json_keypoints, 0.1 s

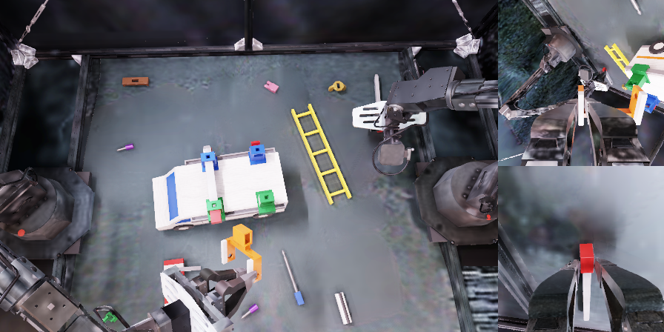R 195 -316 25, 17 -20 -97, 8 98 -19, 12. L -163 24 255, 37 -80 -48, 52 60 -60, 6. Camera -188 29 822, 34 -2 -94, -3 -100 1
{"right": {"points": [175.4, -291.5, 141.0, 193.9, -331.4, 28.1, 196.7, -299.7, 22.0]}, "left": {"points": [-207.0, 119.4, 312.1, -156.2, 31.4, 246.8, -169.4, 16.0, 262.3]}}

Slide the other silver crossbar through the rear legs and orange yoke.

{"right": {"points": [178.0, -271.1, 137.8, 195.5, -319.3, 28.9, 196.9, -300.4, 22.5]}, "left": {"points": [-206.8, 119.4, 312.1, -157.4, 29.9, 248.5, -167.8, 17.8, 260.6]}}
